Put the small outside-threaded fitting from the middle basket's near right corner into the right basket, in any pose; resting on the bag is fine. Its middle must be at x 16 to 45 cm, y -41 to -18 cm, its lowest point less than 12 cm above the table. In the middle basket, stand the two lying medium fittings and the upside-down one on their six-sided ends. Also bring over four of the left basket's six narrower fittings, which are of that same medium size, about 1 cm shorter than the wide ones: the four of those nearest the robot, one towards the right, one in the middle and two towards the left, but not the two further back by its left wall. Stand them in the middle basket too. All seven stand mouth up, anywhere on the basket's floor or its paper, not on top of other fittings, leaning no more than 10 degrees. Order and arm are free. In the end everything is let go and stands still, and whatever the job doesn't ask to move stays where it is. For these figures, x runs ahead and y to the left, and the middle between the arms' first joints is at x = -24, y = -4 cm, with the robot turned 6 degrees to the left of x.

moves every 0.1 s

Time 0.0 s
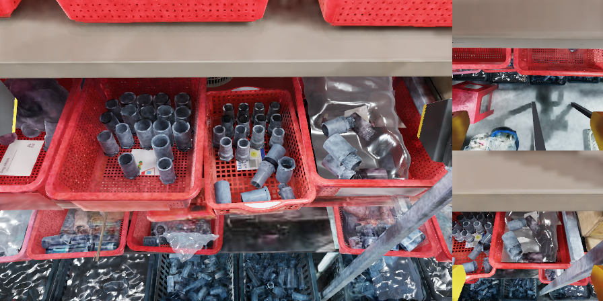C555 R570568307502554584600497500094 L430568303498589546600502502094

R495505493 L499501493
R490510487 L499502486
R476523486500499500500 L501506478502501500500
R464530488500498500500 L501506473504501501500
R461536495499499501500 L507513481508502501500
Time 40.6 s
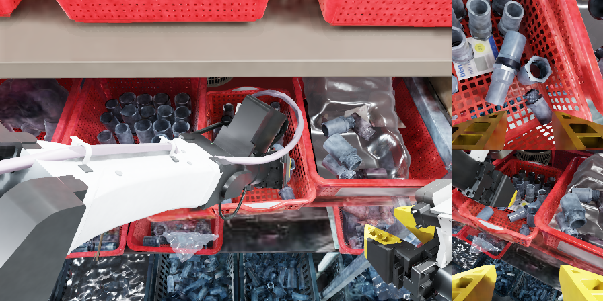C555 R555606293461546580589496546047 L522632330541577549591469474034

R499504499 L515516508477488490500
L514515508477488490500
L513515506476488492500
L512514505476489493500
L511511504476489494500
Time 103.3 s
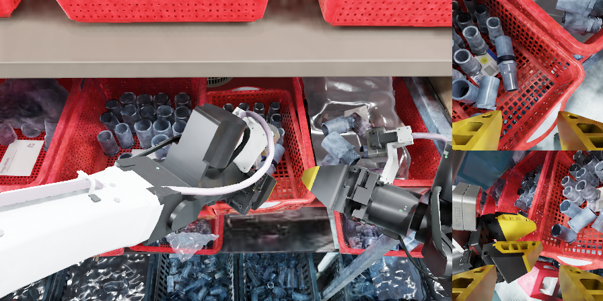C555 R533607310426534558557577528046 L512620320549569553577494436044

L451463476504469504500
L450463476504468504500
L455468481504471503500
L461474486504475502500
L472487494503482502500
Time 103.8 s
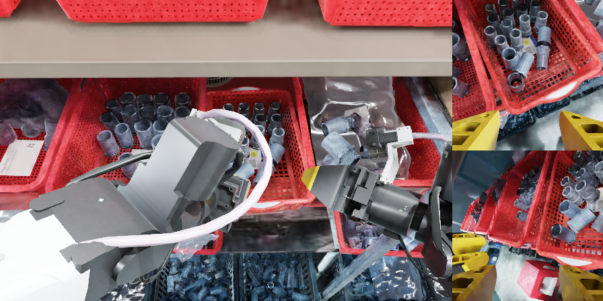C555 R533607310426534558558577528046 L498608310527570566593500463046

L482495498503489502500
L489498500502494501500
L491499498501496501500
L492499498501497501500
L493499497
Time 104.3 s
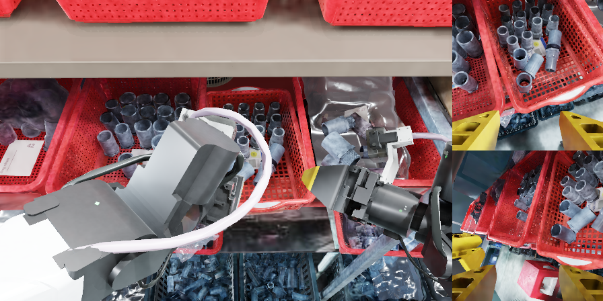C555 R533607310426535558558577528046 L496607310522569569595501469046

L493499497
L493499497
L494499497
L496500498
L497501499
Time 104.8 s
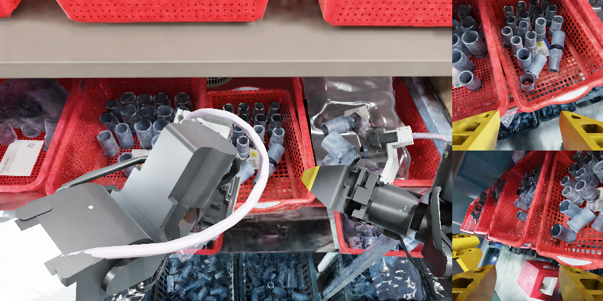C555 R533607310426535558558577528046 L495607310521568570595502470046

L499502499
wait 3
L505501508500502502500
L509502516501503505500
L515517529499506512500
L520526541498509518500
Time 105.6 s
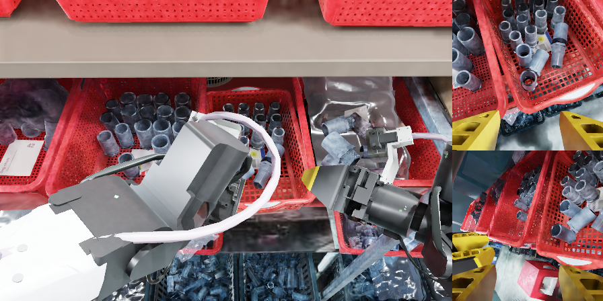C555 R533607310426535558558577528046 L497612313517572567594509467046

L521532546497511521500
L518532548496511522500
L517529547496512521491
L515528545495512522491
L514528541493511522495
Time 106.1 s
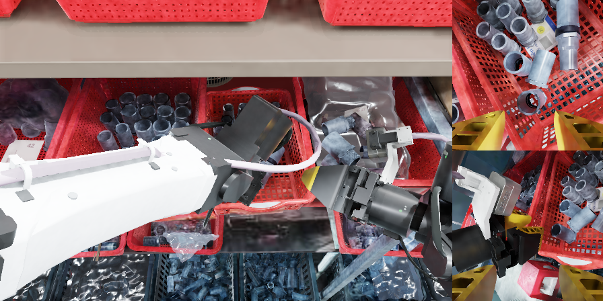C555 R533607310426535558558577528046 L505627327503583556582530452038

L514528540492511521500
L515528536491510520500
L514528532490509519500
L514525522490507517500
L514522514490506515500
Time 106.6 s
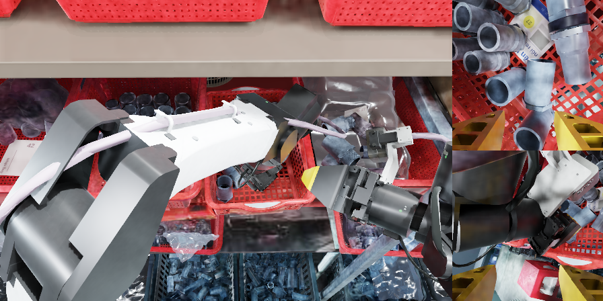C555 R533607310426535558558577528046 L509638336484590540566540437038

L512509507490505510500
L513499503490504506500
L510503505492503501500
L509513509495502498500
L502522503494501500500
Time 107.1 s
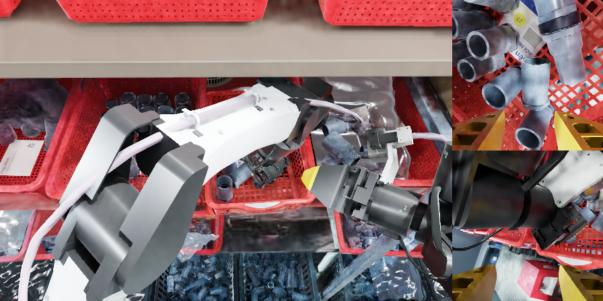C555 R533607310426535558558577528046 L512638337478592531561538431038

L497525498493501502500
L498518499495501501500
L500512501497501500500
L500510502
L500511502
L500510502
